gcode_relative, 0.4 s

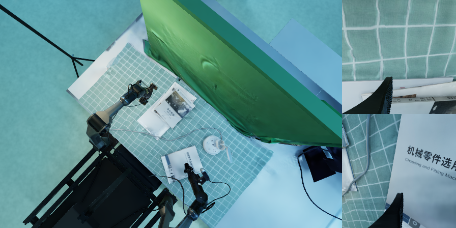R 270 -250 97, 22 47 -86, -23 -83 -51, 84. L 462 276 79, 23 -8 -97, 97 7 23, 100. Camera 385 22 1096, 7 6 -100, 67 -74 0

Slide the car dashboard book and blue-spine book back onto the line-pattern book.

T1 G91 G1 X41.5 Y25.1 Z-1.0 A-3.5 B-1.0 C2.3 S85.1
T2 G91 G1 X-14.2 Y27.8 Z19.4 A-2.1 B-1.7 C2.1 S99.8
